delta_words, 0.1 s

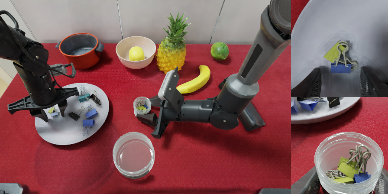R -9 433 268, -84 44 31, 35 1 94, 51. L -279 429 250, -15 99 -7, 86 17 47, 38. Camera 458, -1 81 59, 100 1 0

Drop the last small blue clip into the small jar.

R right 0 close 4 L right 0 tipaway 0 close 5
